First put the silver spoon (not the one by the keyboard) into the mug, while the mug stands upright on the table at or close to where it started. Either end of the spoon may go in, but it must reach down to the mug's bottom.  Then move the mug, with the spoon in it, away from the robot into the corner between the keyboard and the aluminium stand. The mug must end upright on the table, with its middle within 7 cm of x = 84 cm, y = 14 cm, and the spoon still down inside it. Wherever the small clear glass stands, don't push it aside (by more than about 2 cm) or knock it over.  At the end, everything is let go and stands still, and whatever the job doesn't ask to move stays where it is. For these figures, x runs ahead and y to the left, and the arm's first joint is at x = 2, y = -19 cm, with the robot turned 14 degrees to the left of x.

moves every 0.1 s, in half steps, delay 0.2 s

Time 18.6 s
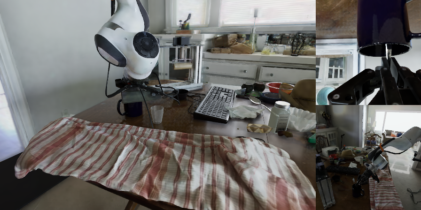C522 R471562435474556578404497471006e436443321

R509516507497496492494
R507514508497496492494
R507514508497496492494
R506512506497498492494
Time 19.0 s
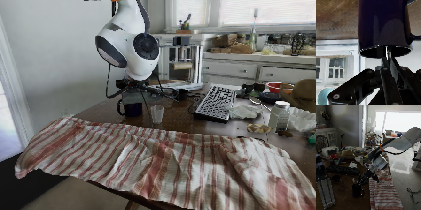C522 R472563435474557578405497470006e436444322

R506510504498498494494
R503506501
hold
hold
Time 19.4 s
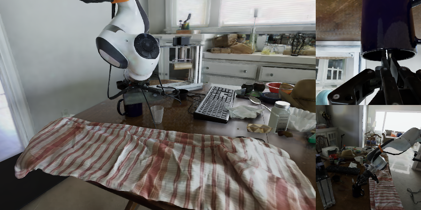C522 R472564436475558577405499469006e437445323

hold
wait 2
R499498498500500500527
R499498498500500500527
R499498498500500500526
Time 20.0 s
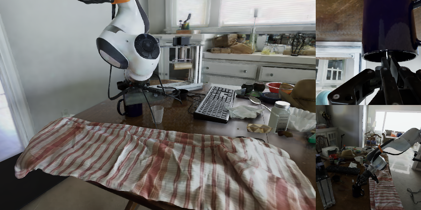C522 R473565436475558577405500469007e437445323

R499498498500500500518
R499498498500500500509
hold
hold
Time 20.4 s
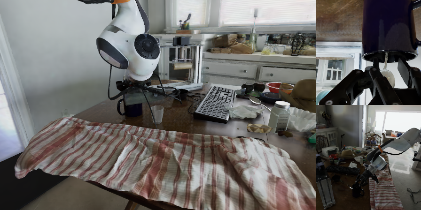C522 R473565436475558577405500469034e437445323

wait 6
R501492496
R501486489
R505472479498502501500
R508458468498504501500
R507458466491510499500
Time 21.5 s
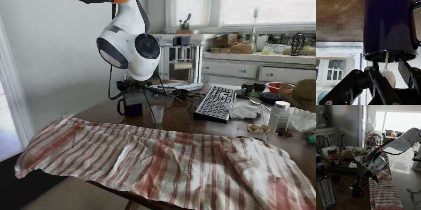C522 R474564436475558577405500470034e437444322

R506462468485518499500
R505474477477528500500
R504484486470536500500
R501492491466542499500
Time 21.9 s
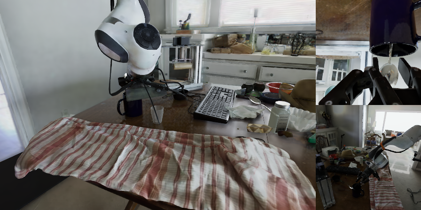C522 R478560431482562576403502476034e433439321

R504496492462544500500
R504496494463544502500
R508496493463544504500
R513496489465544504500
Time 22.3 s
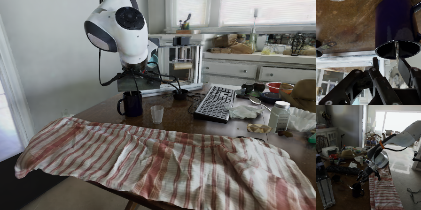C522 R480560431495572569400501492034e429434326

R514496487466544505500
R511494488473536503500
R507494489478528503500
R502494489486518503500
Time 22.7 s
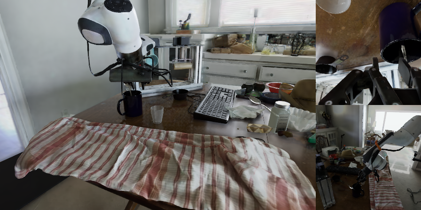C522 R482560430506583556401500511034e423429338

R499500485492512503500
R497502486494508502500
R497504486497506503500
R496504489497506503500
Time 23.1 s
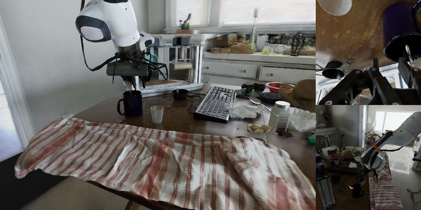C522 R483559431510586551402501518034e418426344

R494502494
R493500498
R494498500
hold
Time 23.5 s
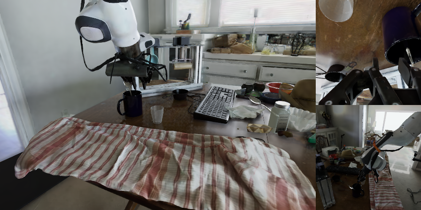C522 R483559429510586549402500521034e418426345

hold
hold
hold
hold
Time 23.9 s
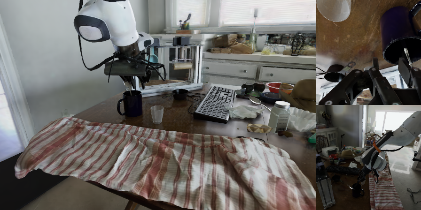C522 R482559429510587549402500521034e417426345

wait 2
R501512504
R502520506
R504534511
R505546515
R508550518
R512544521
R515538525
R517532524
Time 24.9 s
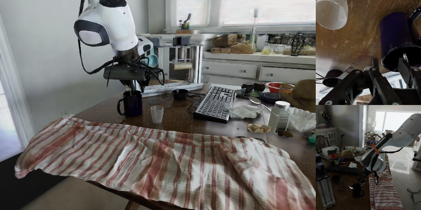C522 R481564428510587548402499522034e419427345

R517528524
R515528525
R515524525
R515522525
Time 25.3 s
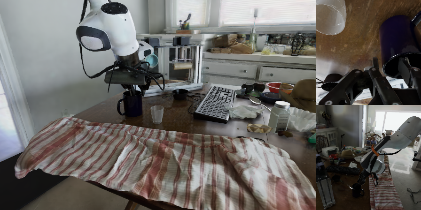C522 R481567429510587547402499522034e422430346

R514522523
R513518521503498497487
R513514519503498497487
R512512517503498497489
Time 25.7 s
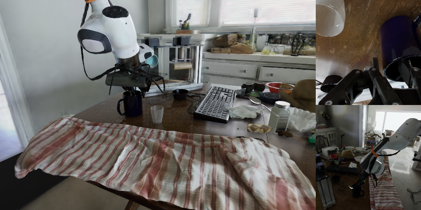C522 R482569430510587548402499522033e423432347

R512510517
R512510517
R512510515
R508508510
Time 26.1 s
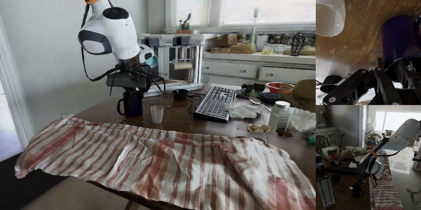C522 R482570431510587548402499522021e424433347

R506504504
hold
hold
R499496498
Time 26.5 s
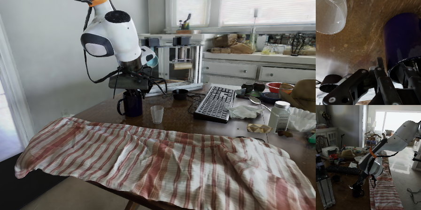C522 R483571433510587549402500521021e425435348

R497496497500500500480
R497496497500500500480
R499496496500500500482
R498498494500500500491
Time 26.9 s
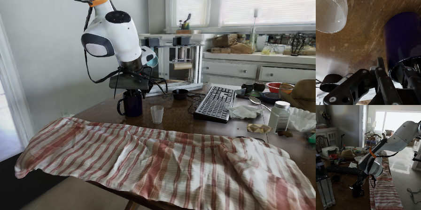C522 R484571433510587549402500521014e425435348

R498498494500500500493
R498498494500500500493
R497498497500500500493
R495498498
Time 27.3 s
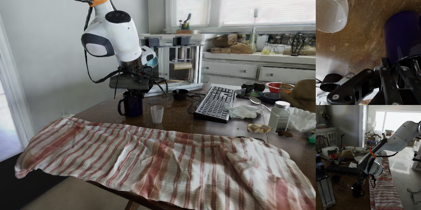C522 R484571433511587549402500521008e426435347

R496498499
R496498499
R496498499
hold
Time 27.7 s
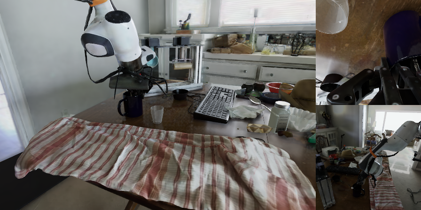C522 R484571432511586549402500521008e426435347

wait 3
R498490501
R498482501
R500464500
R503446501
R503440501
R501440502
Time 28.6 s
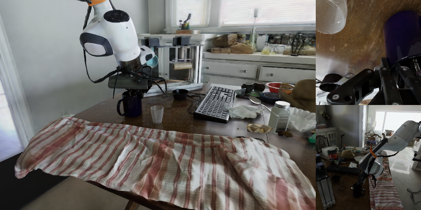C522 R483570432511587549402501520008e425434347

R498456501
R498470501
R500482500
R501488502
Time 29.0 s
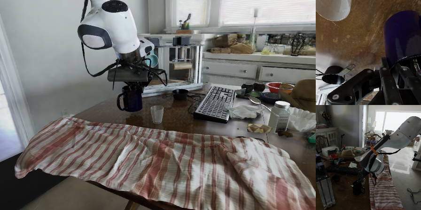C522 R483564432512586549402502520008e422430346

R501490504
R502488506
R504488505
R504488505
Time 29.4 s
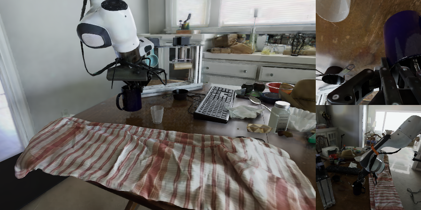C522 R483564432511586549402501520008e421429346

R506492504
R505498502
R504504501
R503506501
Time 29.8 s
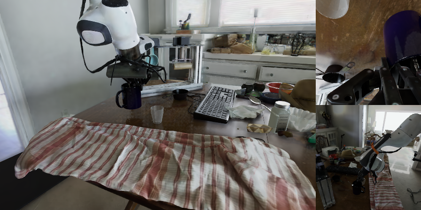C522 R483561432511587549402500521008e419428347

R503506501
R501506502
R501506502
R501506502
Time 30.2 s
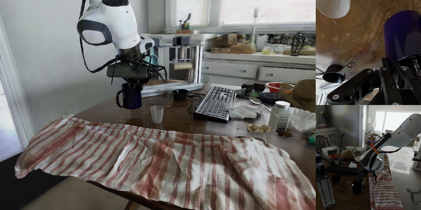C522 R483561432511587549402500521008e419428347

R501506502
R501504504
R503502503
R503500503
R503498503
hold
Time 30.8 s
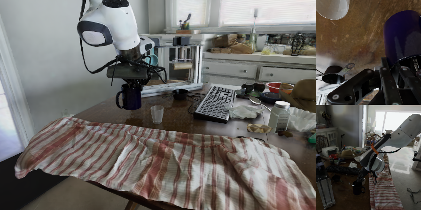C522 R483562432510587549402500521008e419428347

hold
hold
hold
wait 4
R516498499500506500493
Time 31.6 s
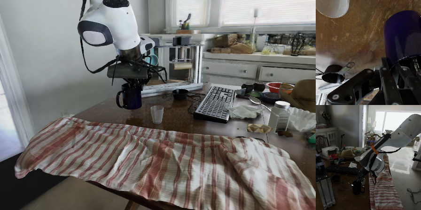C522 R483562433510587549402500521008e420428347

R529494498500510500493
R558488501500520500493
R579484502498526501493
R578486505498526501493
R580484512498528501493
R581484514501530502493
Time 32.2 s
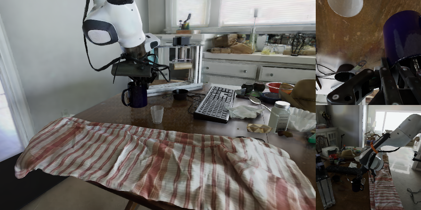C522 R491560432515586548405500530008e420429348

R587484514499530503493
R591482513499532503493
R596482514499532503493
R596482514501532502493
